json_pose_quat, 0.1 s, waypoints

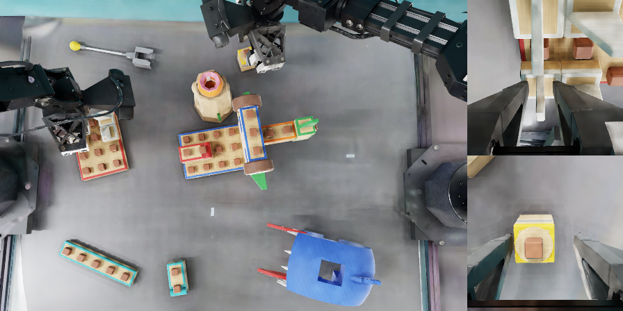R 289 -49 53, -6 26 -96, 96 29 2, 47. L 130 300 46, -7 24 -97, -96 -27 0, 17. Camera -13 -23 721, 12 0 -99, 2 -100 0
{"right": {"position": [0.289, -0.049, 0.053], "rotation": [0.101, -0.588, -0.798, -0.087], "gripper": 0.047}, "left": {"position": [0.130, 0.300, 0.046], "rotation": [0.076, -0.790, 0.599, 0.103], "gripper": 0.017}}

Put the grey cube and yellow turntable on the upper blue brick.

{"right": {"position": [0.282, -0.048, 0.047], "rotation": [0.105, -0.583, -0.802, -0.082], "gripper": 0.048}, "left": {"position": [0.130, 0.299, 0.047], "rotation": [0.078, -0.788, 0.602, 0.104], "gripper": 0.018}}
